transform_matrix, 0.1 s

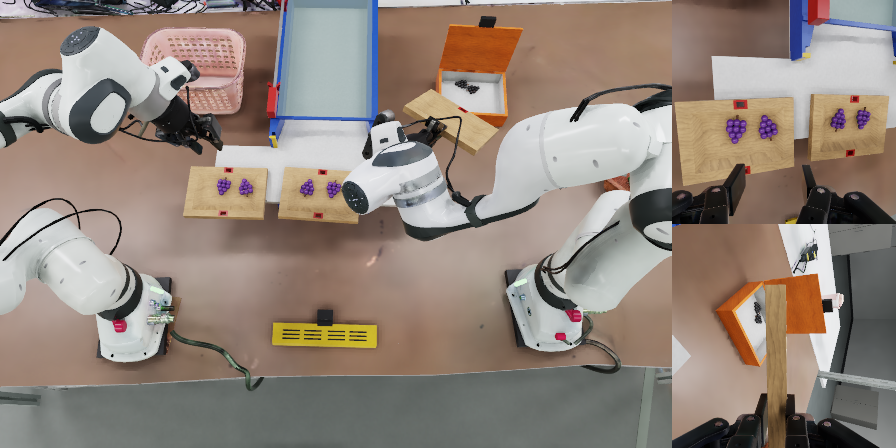R 316 -241 296, 67 -59 -45, 35 -27 89, 17. L 264 278 336, -2 -34 -94, -5 -94 34, 51. Camera -304 -4 1267, 38 1 -93, -2 -100 -1
right matrix: 0.650 0.354 0.672 0.316 0.759 -0.272 -0.591 -0.241 -0.027 0.895 -0.446 0.296; gripper: 0.017
left matrix: 0.999 -0.049 -0.015 0.264 -0.051 -0.938 -0.343 0.278 0.003 0.344 -0.939 0.336; gripper: 0.051

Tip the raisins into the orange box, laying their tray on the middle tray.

right matrix: 0.605 0.255 0.754 0.287 0.796 -0.205 -0.570 -0.218 0.010 0.945 -0.327 0.299; gripper: 0.000
left matrix: 0.999 -0.049 -0.015 0.264 -0.051 -0.938 -0.343 0.278 0.002 0.344 -0.939 0.336
